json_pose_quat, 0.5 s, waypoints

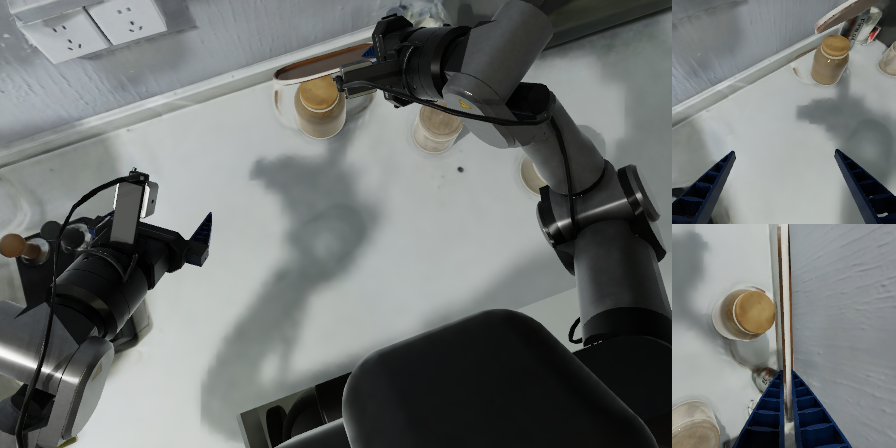R 543 -161 219, 59 26 -76, 79 -2 61, 6. L 411 196 216, 61 -43 -67, -57 -82 0, 97. Camera 172 30 919, 20 -7 -98, -34 -94 0
{"right": {"position": [0.543, -0.161, 0.219], "rotation": [0.136, 0.641, 0.686, 0.317], "gripper": 0.006}, "left": {"position": [0.411, 0.196, 0.216], "rotation": [0.123, 0.870, -0.275, 0.390], "gripper": 0.097}}

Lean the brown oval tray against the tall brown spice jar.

{"right": {"position": [0.575, -0.130, 0.224], "rotation": [0.093, 0.652, 0.702, 0.270], "gripper": 0.000}, "left": {"gripper": 0.098}}
